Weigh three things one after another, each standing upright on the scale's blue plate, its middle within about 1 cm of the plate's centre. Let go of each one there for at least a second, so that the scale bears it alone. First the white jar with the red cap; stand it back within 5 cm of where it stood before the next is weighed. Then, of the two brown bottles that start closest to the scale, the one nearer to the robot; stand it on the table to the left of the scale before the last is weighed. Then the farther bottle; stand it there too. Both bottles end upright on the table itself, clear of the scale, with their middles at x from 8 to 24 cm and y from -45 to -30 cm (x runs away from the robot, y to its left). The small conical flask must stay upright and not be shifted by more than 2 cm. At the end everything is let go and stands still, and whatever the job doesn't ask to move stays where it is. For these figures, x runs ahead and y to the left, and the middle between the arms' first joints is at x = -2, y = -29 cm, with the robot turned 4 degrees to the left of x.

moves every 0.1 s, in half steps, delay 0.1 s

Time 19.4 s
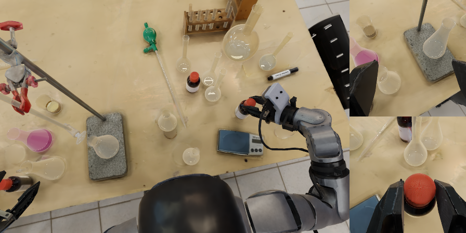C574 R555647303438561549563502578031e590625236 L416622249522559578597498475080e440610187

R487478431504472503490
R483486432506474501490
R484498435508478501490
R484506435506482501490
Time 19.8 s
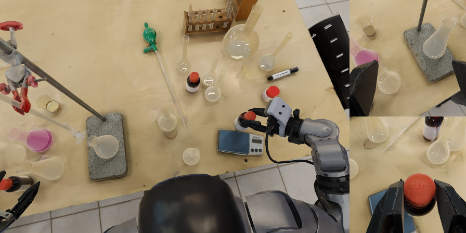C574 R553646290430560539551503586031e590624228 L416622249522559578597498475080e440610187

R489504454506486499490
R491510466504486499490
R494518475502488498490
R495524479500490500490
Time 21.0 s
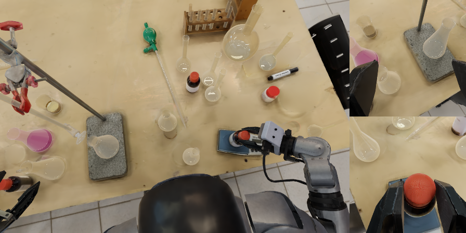C574 R550653280425558532539499592031e586627218 L416622249522559578597498475080e440610187

R501510496
R501508494
R501508494
R501508494
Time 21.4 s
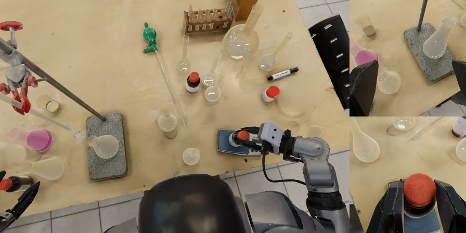C574 R550653280425557532538498593031e586627218 L416622249522559578597498475080e440610187

R501508494
R501506496
R501506496
R501506494
R503504494496500499523
R503500494496500499523
R501500496496500499518
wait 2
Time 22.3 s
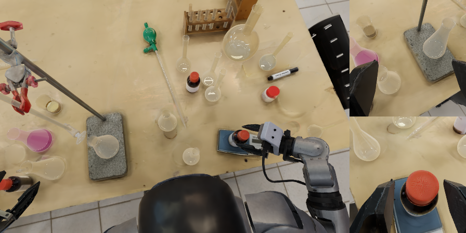C574 R550654279425559531538500592051e586627218 L416622249522559578597498475080e440610187

hold
hold
hold
hold
hold
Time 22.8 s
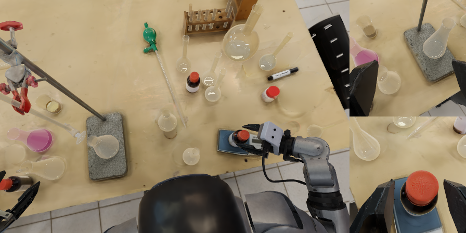C574 R550653280425559531538500592051e586627218 L416622249522559578597498475080e440610187

hold
hold
hold
hold
R500500500500500500460
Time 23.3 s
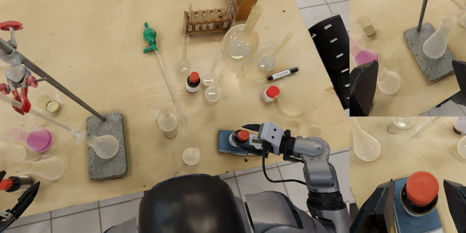C574 R550653279425559531538500592051e586627218 L416622249522559578597498475080e440610187

R500500500500500500460
R500500500500500500462
R500500498500500500470
R500500498500500500470
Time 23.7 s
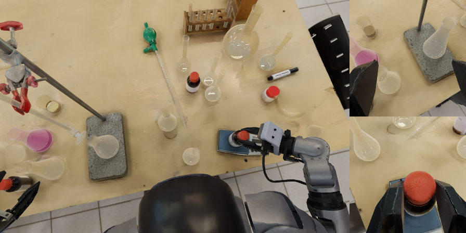C574 R550653280425559531538500592031e587627218 L416622249522559578597498475080e440610187

R500500500500500500470
R491478491500492500490
R485454481500482500490
R465450464500472502490
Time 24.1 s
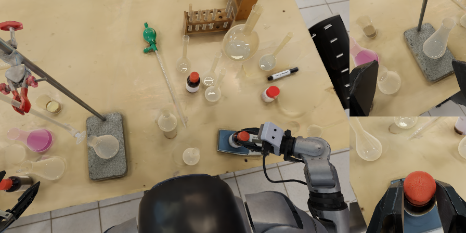C574 R550652278425559529536500593031e587626218 L416622249522559578597498475080e440610187

R453460452502468502490
R454474448500470502490
R449494449502474500490
R447512451500478500490
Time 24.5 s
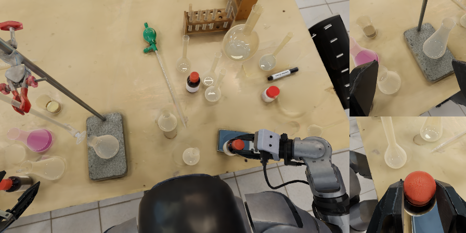C574 R542645271421559515518500598031e588623218 L416622249522559578597498475080e440610187

R446522455500482502490e500490490
R463520468500488500490e503486494
R475526480502490500490
R482528489502494500490
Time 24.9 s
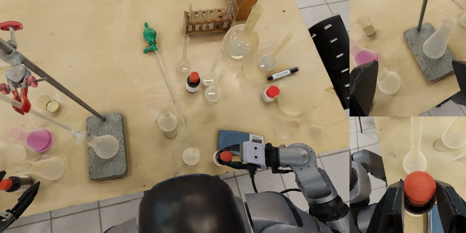C574 R535648264420559506508501600031e588621217 L416622249522559578597498475080e440610187

R485532492502494500490
R489528494
R490524496
R490520496500498502490e505496507
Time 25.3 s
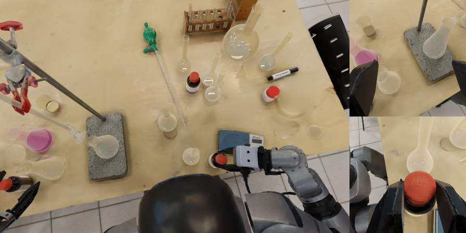C574 R533653262420559504505500600031e588622217 L416622249522559578597498475080e440610187

R492512499e507490509
R494510499
R496510499
R496512497
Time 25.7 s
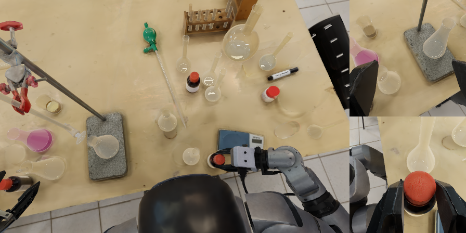C574 R532655262420559503504500600031e589622218 L416622249522559578597498475080e440610187

R498514500
R498512500
R498508502
R496504499e504496503
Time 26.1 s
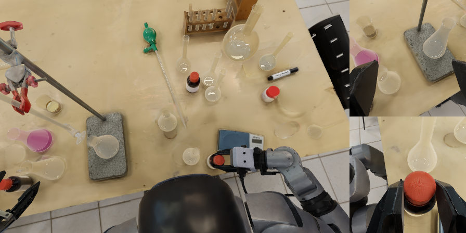C574 R532657262419559503504501600031e588622218 L416622249522559578597498475080e440610187

Re504494503
hold
hold
hold
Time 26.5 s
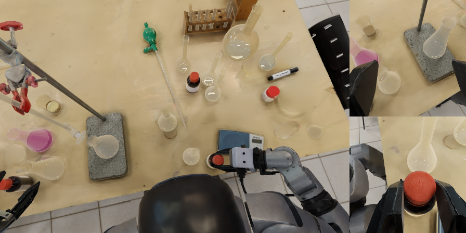C574 R531657262419559503504499600031e589622218 L416622249522559578597498475080e440610187

hold
hold
hold
hold
